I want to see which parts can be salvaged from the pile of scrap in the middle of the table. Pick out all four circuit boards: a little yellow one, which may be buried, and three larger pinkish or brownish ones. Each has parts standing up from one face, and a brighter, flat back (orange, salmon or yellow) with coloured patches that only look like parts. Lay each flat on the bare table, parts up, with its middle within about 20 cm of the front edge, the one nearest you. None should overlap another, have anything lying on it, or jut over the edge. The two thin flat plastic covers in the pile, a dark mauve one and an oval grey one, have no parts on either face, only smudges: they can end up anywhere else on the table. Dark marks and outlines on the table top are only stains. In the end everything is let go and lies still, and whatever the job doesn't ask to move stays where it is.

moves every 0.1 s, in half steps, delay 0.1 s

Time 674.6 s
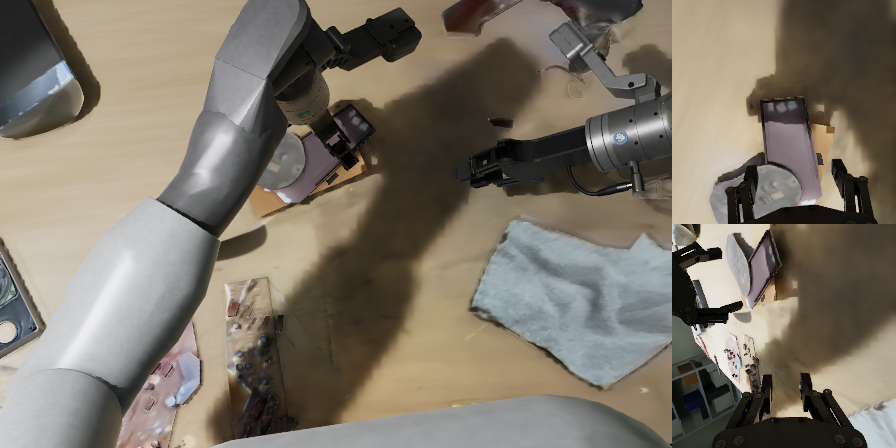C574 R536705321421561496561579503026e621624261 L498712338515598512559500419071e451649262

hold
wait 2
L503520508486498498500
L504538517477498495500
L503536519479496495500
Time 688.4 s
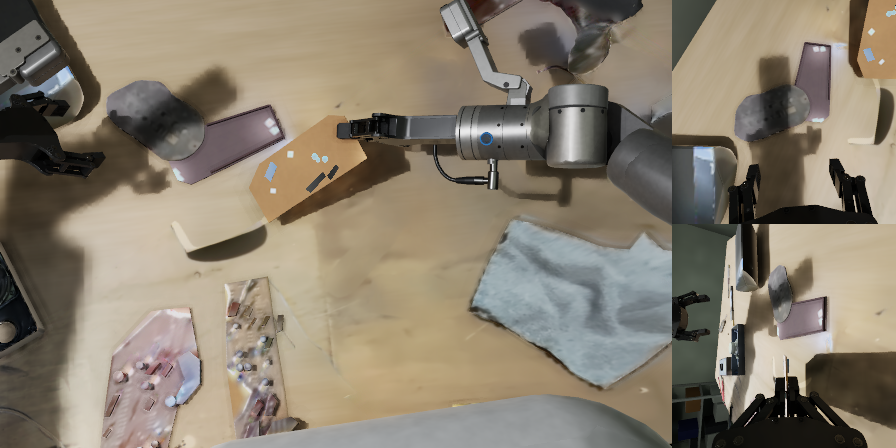C574 R500703333410541516544586526003e604640266 L432696333546582534559500419067e392628232

R513476470531480498497
R513476470531480498497
R511476469533480499497
R511478469533480499497
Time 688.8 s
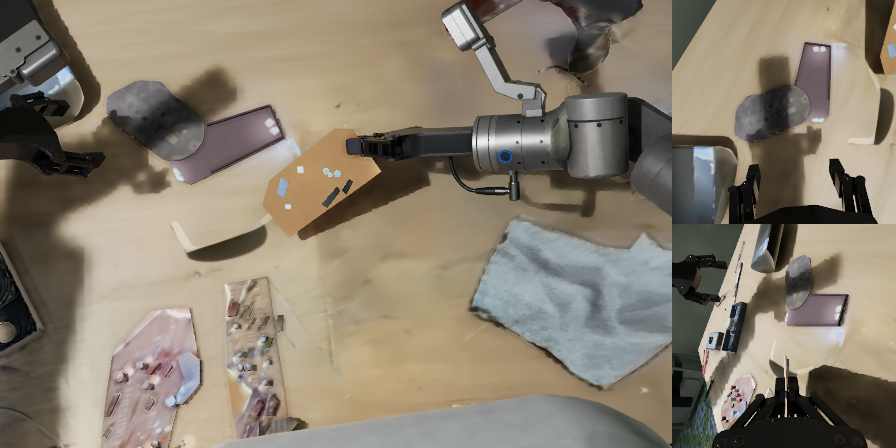C574 R503698327409539512539576552003e610636265 L432696333546582534559500419067e392628232

R513480468531480496497
R513480468531480496497
R511480469533480499497
R511484469533480499497e516490486
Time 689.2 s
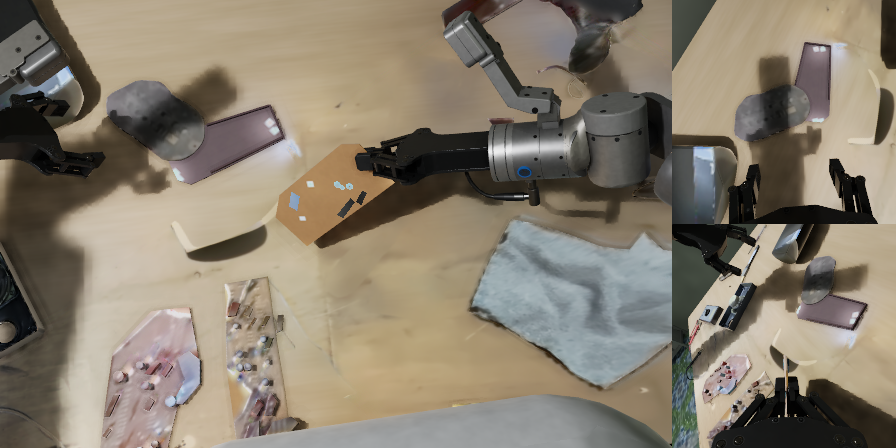C574 R505693321408538507531560573003e615632263 L432696333546582534559500419067e392628232

R513486470531480498497
R513484470531480498497
R513486470531480498497
R511488469531480498497
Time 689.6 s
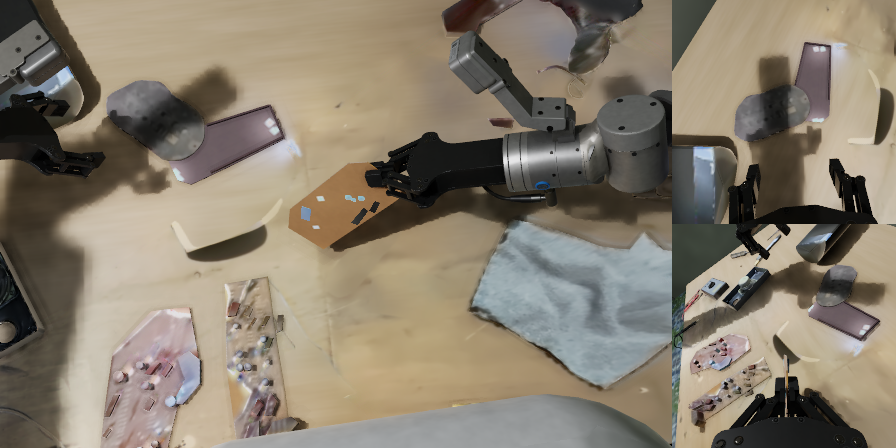C574 R507690315408538503519541589003e618629261 L432696333546582534559500419067e392628232

R513492470531480498497
R513492468533480499497
R513494470533480499497
R511496469531480498497
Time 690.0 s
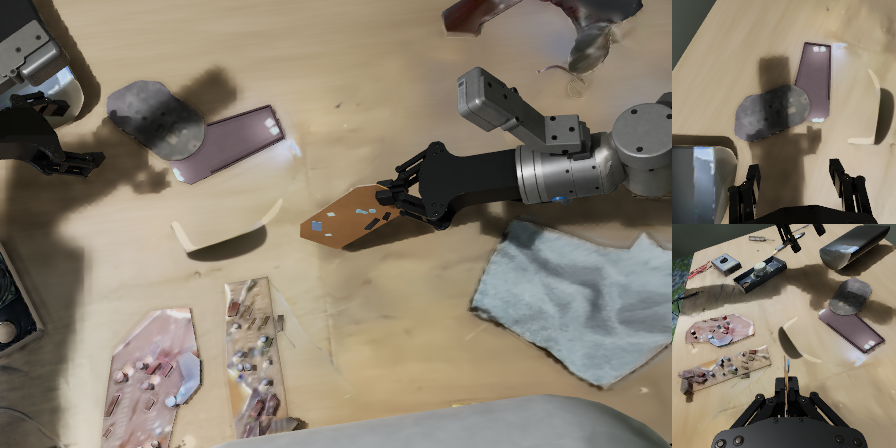C574 R510688309408539498506518598003e621626260 L432696333546582534559500419067e392628232

R511498469530480500497
R511500469532480503497
R513504468532482503497
R513508468532484505497
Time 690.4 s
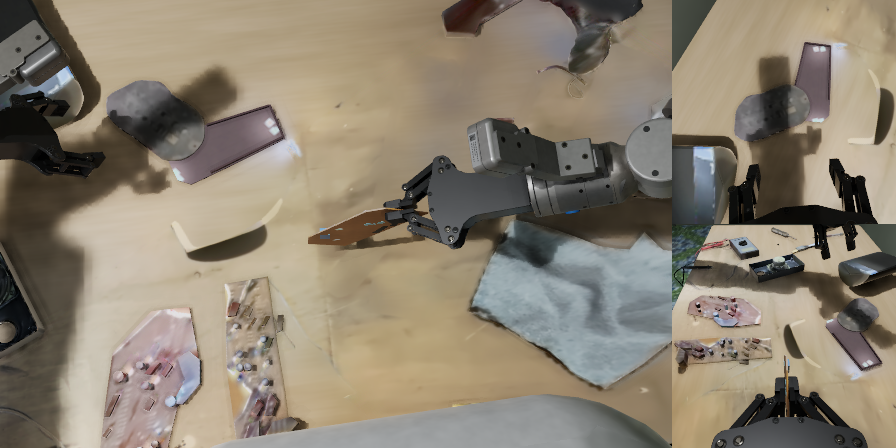C574 R512687304408539494491493599003e623624258 L432696333546582534559500419067e392628232

R513510466531482507497
R513514466529482506497
R513516468529484506497e503512482
R513518470529484508497e503514482
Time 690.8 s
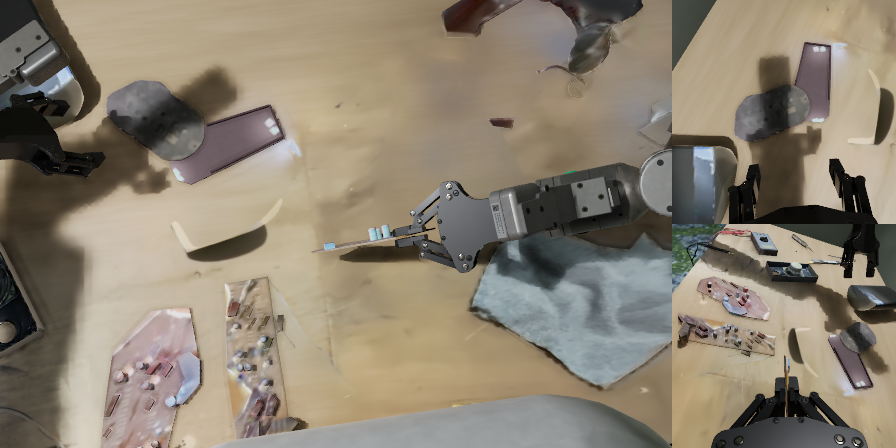C574 R514688297408537491479469593003e625623256 L432696333546582534559500419067e392628232

R512518471531484509497
R511520469531482507497
R511520469529482508497
R510522471531484509497
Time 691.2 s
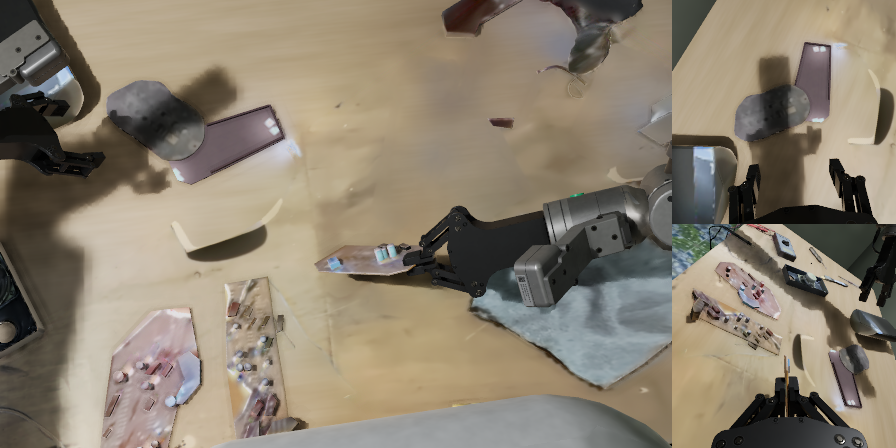C574 R516691291407535487469447579003e625625253 L432696333546582534559500419067e392628232

R511524469531484509497
R511522467529484508497
R511524469529484508497
R511526469529482508497
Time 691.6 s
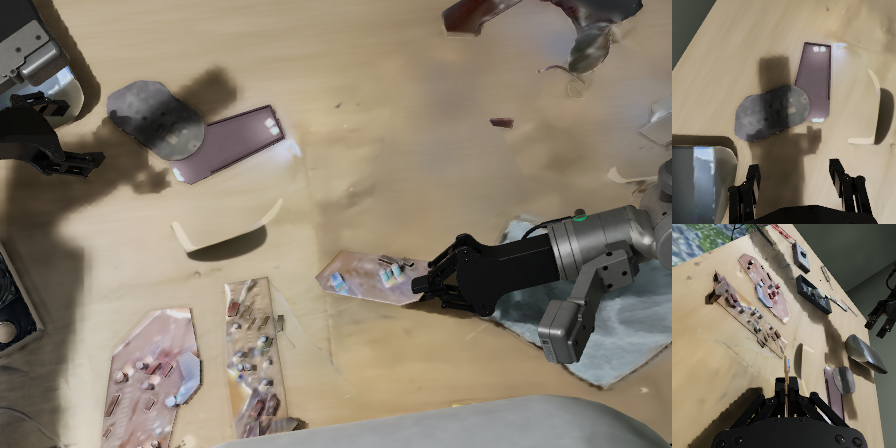C574 R519696285407533483464428559003e624628250 L432696333546582534559500419067e392628232

R509526469529482508497
R509526469529484508497
R511526469529484508497
R511526467529484508497
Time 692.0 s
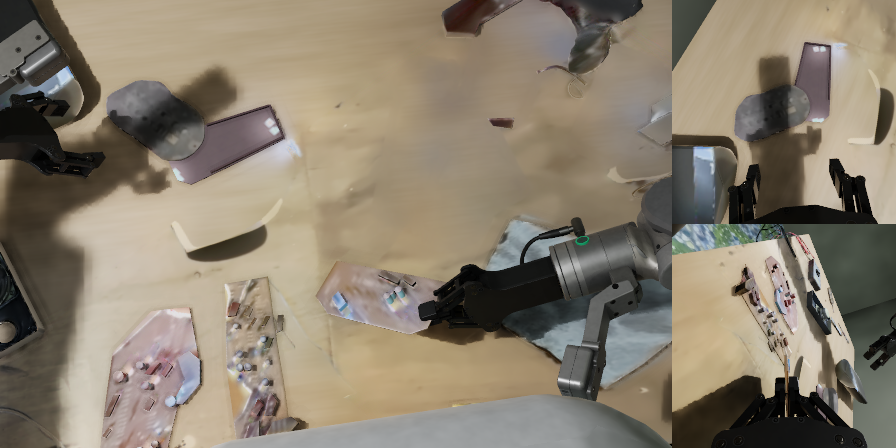C574 R521702279408533478461415535003e623632247 L432696333546582534559500419067e392628232

R509526469529484508497
R509528469529484508497
R511528469531484509497e501496506
R509528467529482508497e501494508
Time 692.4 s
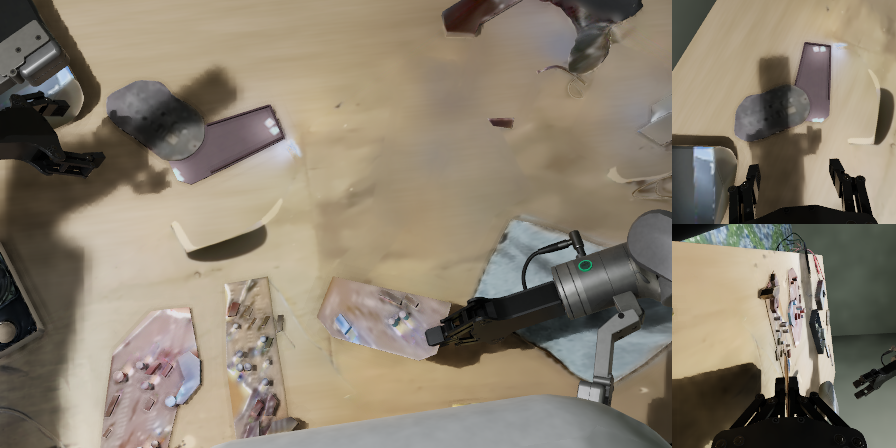C574 R523707274409533475464407509003e623634245 L432696333546582534559500419067e392628232

R512526471525482506497
R506518485518490505497
R501516490506496501497
R499518492
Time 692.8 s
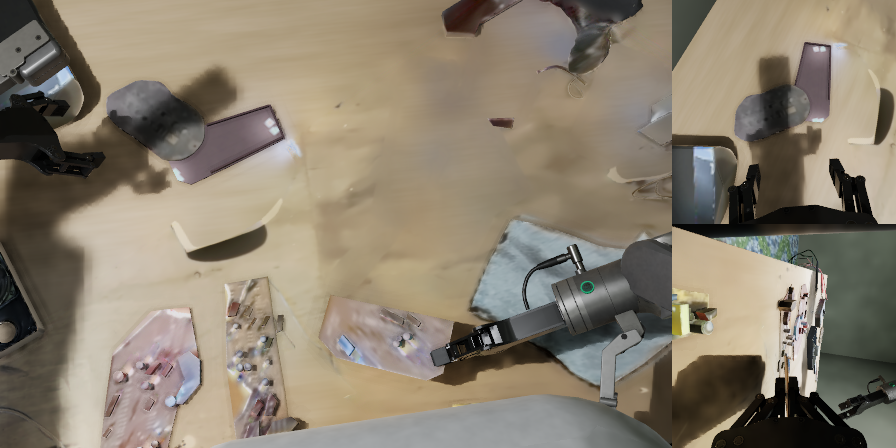C574 R525712270410534472467406490003e622634246 L432696333546582534559500419067e392628232

R499518494
R501516494
R501516494
R501516494
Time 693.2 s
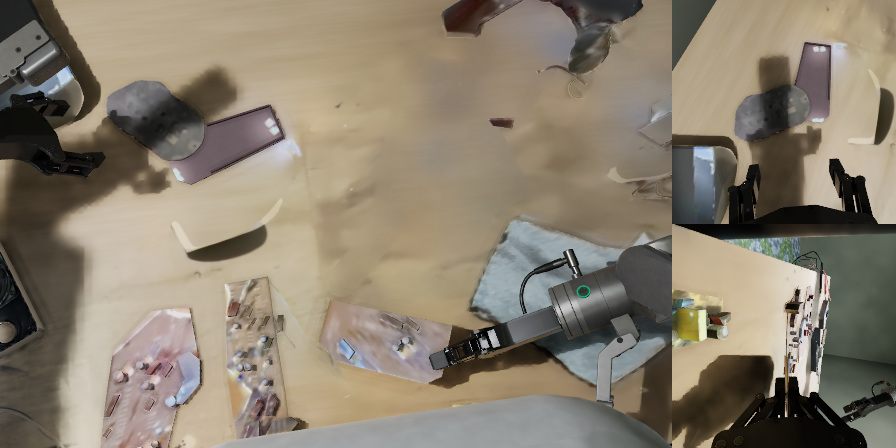C574 R525715269410534472467406490003e621635247 L432696333546582534559500419067e392628232

R501514494500500502497
R501508496
R499504496
R499502494
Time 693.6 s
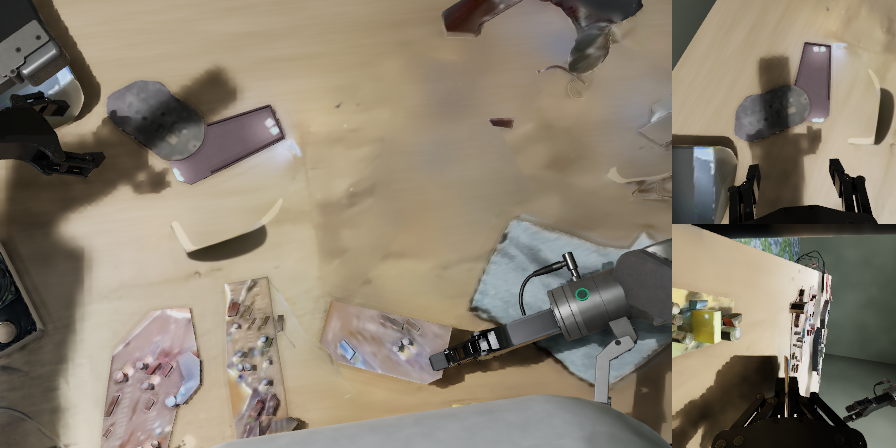C574 R525717269410534472468406489003e620636247 L432696333546582534559500419067e392628232

R499502494
R501502494
R501502494
R501502496
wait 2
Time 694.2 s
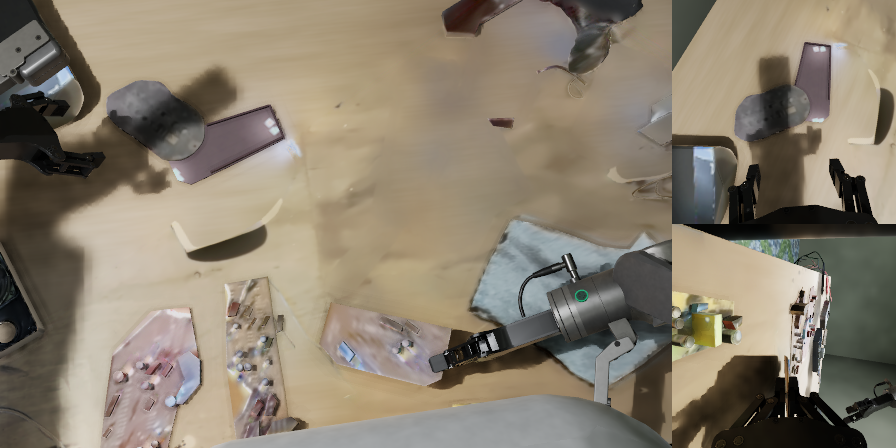C574 R525717269410534472468406490003e620636247 L432696333546582534559500419067e392628232

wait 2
R504508501506500485514
R508514501511498469509
R510508503511498465514
R506506503513500466508
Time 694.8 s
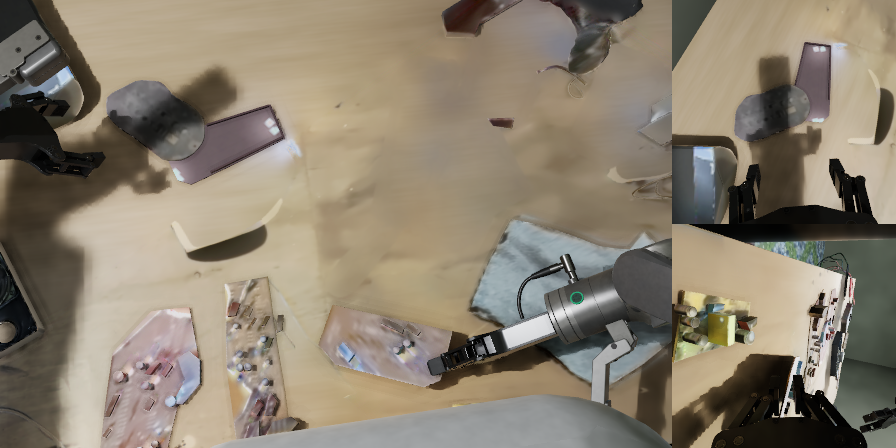C574 R526720269416548473454412485013e622634246 L432696333546582534559500419067e392628232

R502508500513500466514
R498506498511498465510
R494504499511498465515
R492500499513498468510
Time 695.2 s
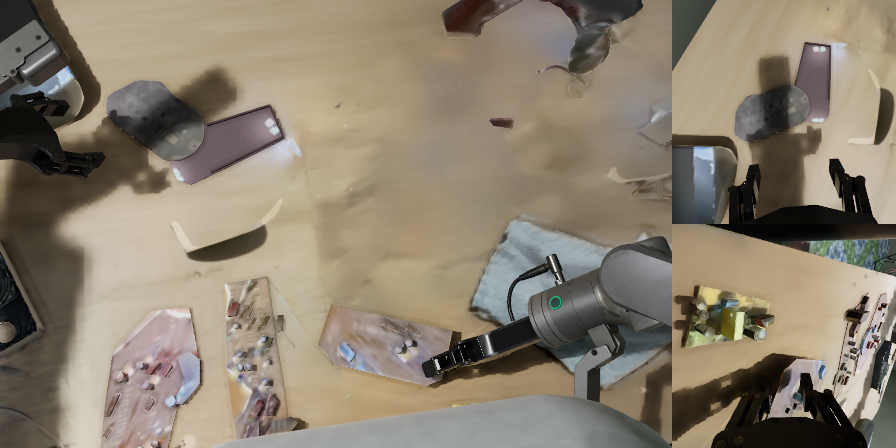C574 R528723269433571479432430479029e625631244 L432696333546582534559500419067e392628232

R504496503507498483506
R519494507
R536488515
R542480518
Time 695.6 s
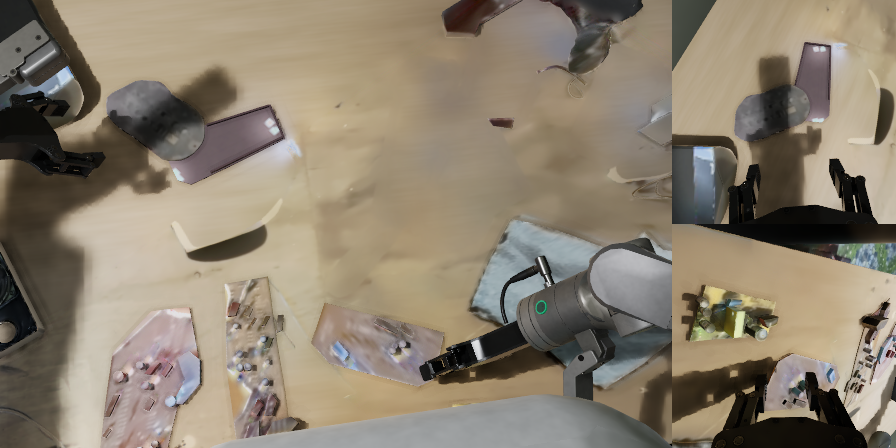C574 R529723269441578480426438476037e625630244 L432696333546582534559500419067e392628232

R537440522
R533406521
R536394532
R541396534
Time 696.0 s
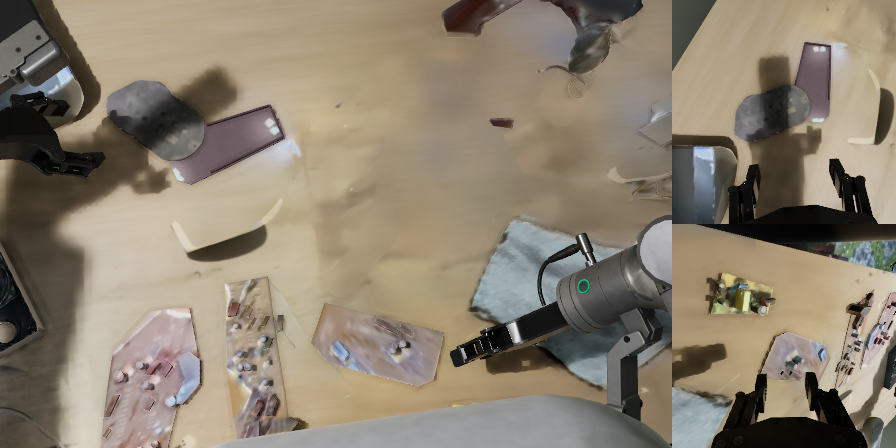C574 R536709272441578480426437477037e630621243 L432696333546582534559500419067e392628232

R528438526
R512480516
R502498502
hold
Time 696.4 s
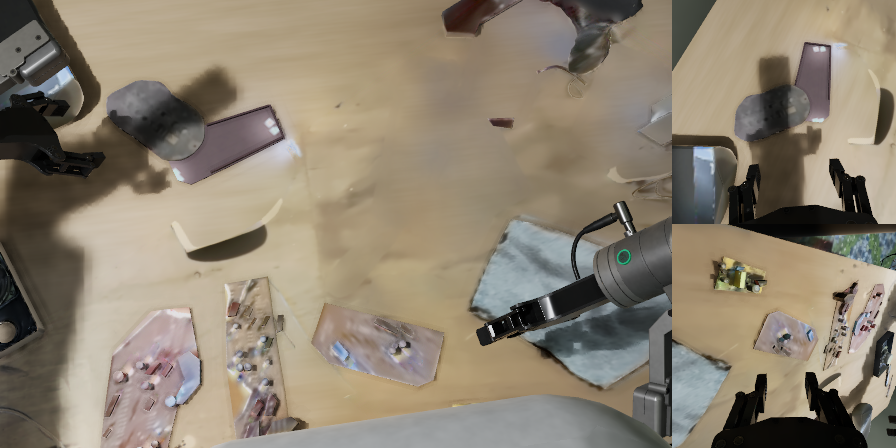C574 R540699275441578481425438476037e634613243 L432696333546582534559500419067e392628232

hold
hold
hold
hold
